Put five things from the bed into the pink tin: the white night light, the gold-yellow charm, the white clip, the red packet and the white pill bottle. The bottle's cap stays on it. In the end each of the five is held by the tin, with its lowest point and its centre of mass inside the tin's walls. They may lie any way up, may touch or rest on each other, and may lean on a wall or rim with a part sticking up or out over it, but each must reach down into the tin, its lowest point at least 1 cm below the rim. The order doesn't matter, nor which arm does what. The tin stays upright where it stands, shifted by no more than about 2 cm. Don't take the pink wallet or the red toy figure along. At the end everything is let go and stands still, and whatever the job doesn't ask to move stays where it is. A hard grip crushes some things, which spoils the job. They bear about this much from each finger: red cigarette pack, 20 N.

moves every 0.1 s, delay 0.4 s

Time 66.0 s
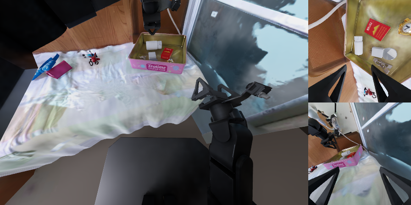C559 R549558307499497600595532502099e563605198 L496544382501582557508557418061e429504312

hold
hold
hold
hold
hold
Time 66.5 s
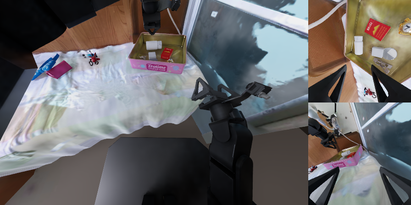C559 R549558307499497600595532502099e563605198 L495544382501582557508557418061e429504312

hold
hold
hold
hold
hold
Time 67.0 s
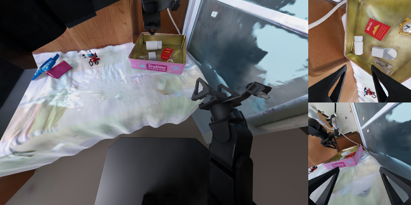C559 R549558307499497600595532502099e563605198 L495544382501582557508557418061e429503312

done
